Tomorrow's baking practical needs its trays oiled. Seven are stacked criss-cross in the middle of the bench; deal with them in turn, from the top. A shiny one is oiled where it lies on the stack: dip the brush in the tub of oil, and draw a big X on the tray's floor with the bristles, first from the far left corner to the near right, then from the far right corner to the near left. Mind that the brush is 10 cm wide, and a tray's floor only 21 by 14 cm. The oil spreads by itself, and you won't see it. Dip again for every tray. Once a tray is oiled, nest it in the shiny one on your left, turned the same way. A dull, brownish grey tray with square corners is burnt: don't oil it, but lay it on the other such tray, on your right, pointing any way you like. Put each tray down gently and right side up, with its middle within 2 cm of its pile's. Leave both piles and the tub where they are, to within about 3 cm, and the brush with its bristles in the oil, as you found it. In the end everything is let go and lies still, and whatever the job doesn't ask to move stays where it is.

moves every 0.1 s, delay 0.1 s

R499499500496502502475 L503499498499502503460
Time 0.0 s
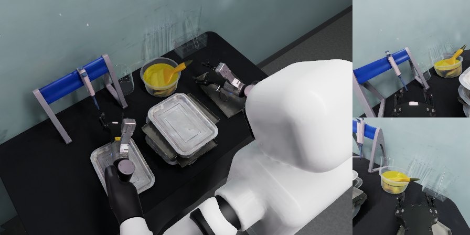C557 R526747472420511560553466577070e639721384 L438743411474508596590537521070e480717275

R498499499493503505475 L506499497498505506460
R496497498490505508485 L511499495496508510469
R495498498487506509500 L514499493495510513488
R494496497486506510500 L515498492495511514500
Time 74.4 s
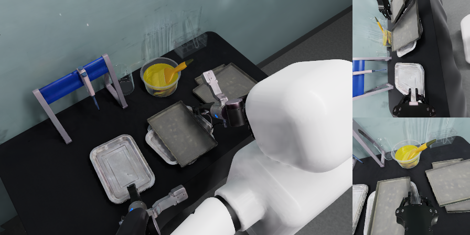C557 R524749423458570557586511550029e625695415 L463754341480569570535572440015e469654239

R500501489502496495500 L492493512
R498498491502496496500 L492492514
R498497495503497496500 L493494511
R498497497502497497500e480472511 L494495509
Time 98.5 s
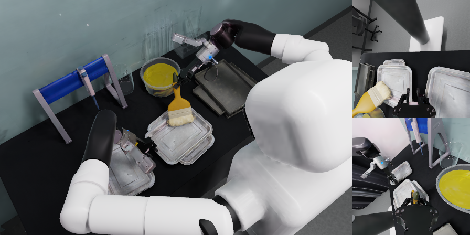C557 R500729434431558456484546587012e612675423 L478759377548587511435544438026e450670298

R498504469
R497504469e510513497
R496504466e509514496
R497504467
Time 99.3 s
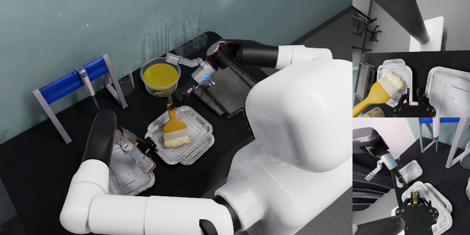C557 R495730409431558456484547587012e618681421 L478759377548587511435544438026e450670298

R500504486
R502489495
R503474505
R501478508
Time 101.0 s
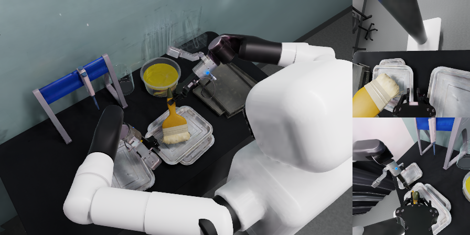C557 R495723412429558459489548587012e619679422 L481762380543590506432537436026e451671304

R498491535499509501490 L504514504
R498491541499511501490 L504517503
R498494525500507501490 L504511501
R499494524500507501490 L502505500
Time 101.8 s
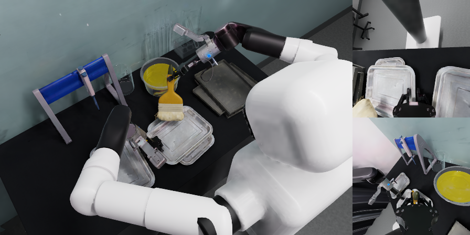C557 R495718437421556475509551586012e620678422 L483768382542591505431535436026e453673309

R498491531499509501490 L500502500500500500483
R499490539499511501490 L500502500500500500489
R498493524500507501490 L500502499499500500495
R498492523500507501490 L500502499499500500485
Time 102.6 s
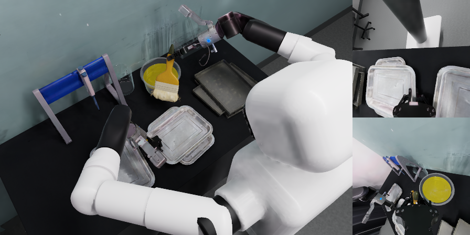C557 R494714460416555493528553580012e617677422 L484768383543590506432537437015e453674309

R498492524500507501490 L499483500507500492490
R498493521500507501490 L500482501507499492489
R498494526499508501490 L503474502511500488490
R499495529499508501490 L500468503513500487490
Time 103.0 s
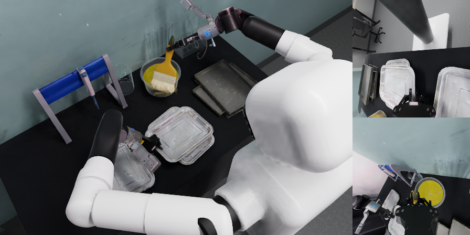C557 R494712470416554502537554575012e614677422 L484761382555582516437552442010e451674302

R498495526500508501490 L500469502512499487491e497497481
R498495523500507501490 L502469503512499487492e498498483
R498495520499506501490 L500470502512500488493
R498496518499506501490 L495481491509492492493
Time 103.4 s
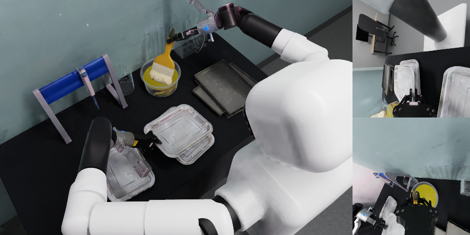C557 R494711480416554510544555571012e611676422 L485749383568567529449572454008e450673292

R498496516500506501490 L487494477504484497493
R498496514500505501490 L487499469502482498493
R499496512500504501490 L489498471502482498493
R499496511500503501490 L490498472502482499493
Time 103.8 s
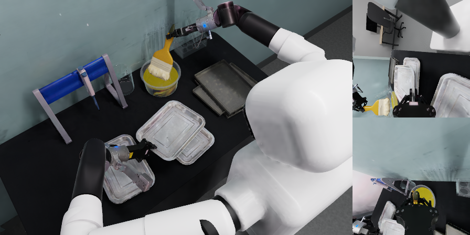C557 R494711486417553516549556567012e608676422 L480747375563562547462577449008e451671275

R499496511500503501490 L490498473502482499493
R498497507 L492498475503482498493
R499497503 L492499476503482499493
R499497502 L492499476502482499493
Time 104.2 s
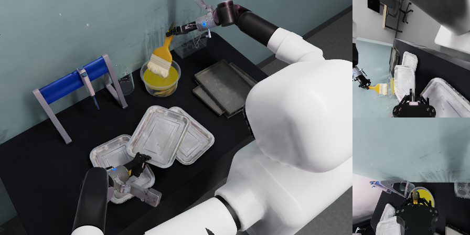C557 R493711488417553518550557565012e606676422 L475747364548560565477579444008e456664258

R500497502 L492499477502482498493
R500497502 L493499479502482499493
R500497502 L493500481502482499493
R500498501 L494499483503483499493
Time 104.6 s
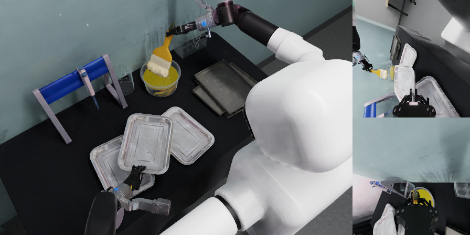C557 R493711489417553518550557565012e606676422 L471748355528558577493581442008e462658247

L493500483503483499493
L493500485503482498493
L493500486502483499493
L498499492501490499493
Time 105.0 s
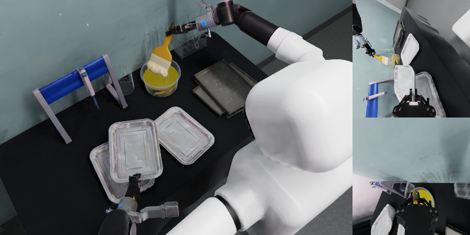C557 R493710489417553518550557565012e606676422 L467749348508555583509583445008e466653242

L498499495502491499493
L494499496503489500493
L496500494502490499493
L498499497501494499493
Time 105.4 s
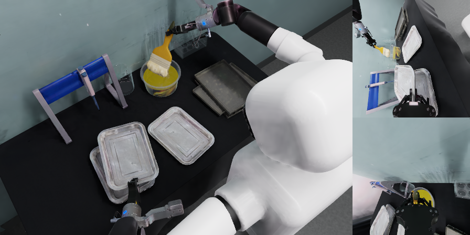C557 R493710489417553518550557565012e606676422 L465749345495553584517584448008e467652242

L497499498501494500493
L495499498502492500493
L497499498502492499493
L498499499502493499493
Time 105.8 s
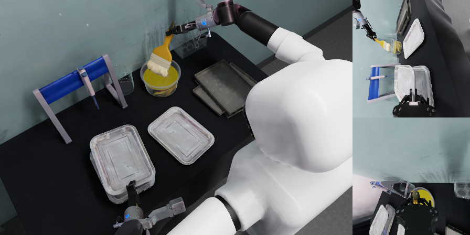C557 R493710489417553518550557565012e606676422 L463750343486553584523584451008e467652242

L498499500502494500493
L500499501501497500493
L501498503
L500497503
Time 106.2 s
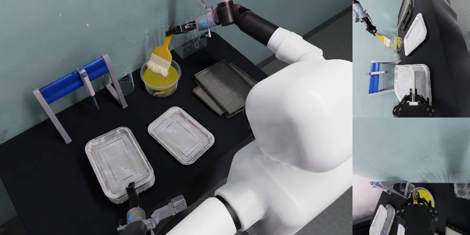C557 R493710489417553518550557565012e606676422 L462751342480552583526584453008e466653242

L500496503
L500496503
L499496503
L499497502
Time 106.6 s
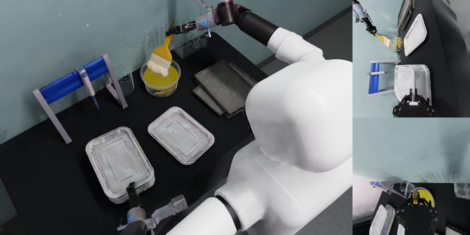C557 R493710489417553518550557565012e606676422 L463751342481552583527584453008e466653242

L499498502
L499499501
L500499501
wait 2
L500507502498500499493
L499514504496500497493
L498520503494500496493
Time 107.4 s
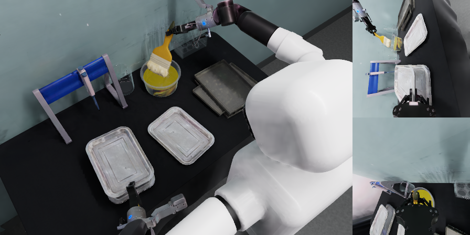C557 R493710489417553518550557565012e606676422 L462752343481554582528583452008e465654243

L499523503492500496493
R500512500 L500519502495500497493
R499525500 L499513502
R500537499 L499509499500500500514
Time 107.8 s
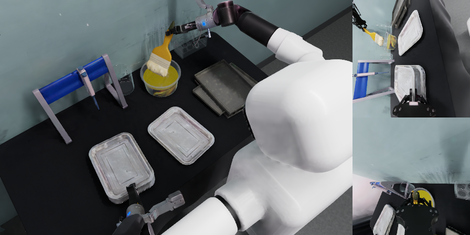C557 R493712489416552519550557565012e606677422 L462759344483560578532578446008e463657246

R500540498 L501506498500500500507
R501537499 L501505498
R501532499 L504505492
R500527499 L507504487
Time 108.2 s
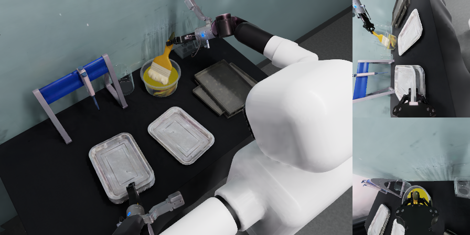C557 R493726489417552519550557565012e604681421 L462761344483559579532579447015e462658247

R500508499 L510504481
R500491499 L512503478
R499470499 L509495483
R499458500 L505486490
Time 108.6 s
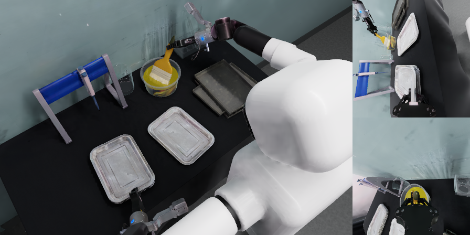C557 R494728489417553518551557565012e603681420 L465760338483559579531579447015e463656245

R499455501 L506487507498505503512
R499458501 L509493521499511507512
R499470500e502495501 L508496520500509505508
R501486486500500501490e514509499 L507498517499508504500
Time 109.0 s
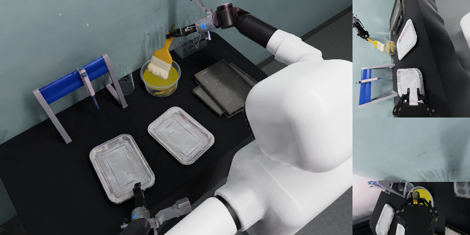C557 R494712489417553518551557565012e607678422 L468756342487560579522579443025e465654244

R504500470498500501490 L508498519499509506500
R505507462 L509497523500510506500
R507508464499500501490 L510499522499510505500
R506507463 L508501522499510506500
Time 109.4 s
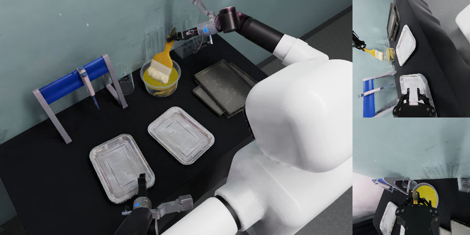C557 R495710478417552518550558564012e615682421 L471755350493560580508580441026e462658247

R507509462498499501490 L508501522500510506500
R506512464 L508501522500510506500
R506517467 L508501521499510506500
R505520467498499500490 L508501521499510506500
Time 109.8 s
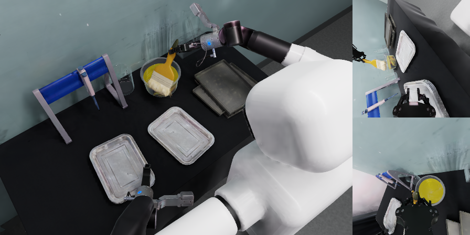C557 R497714464416551518549560563012e625687418 L475755359500560580492580440026e459662251

R505520467 L508501522499510506500
R506521467498500500490 L508502522499509506500
R505522466 L507502522500509506500
R505523466498499500490 L508504522500510506500
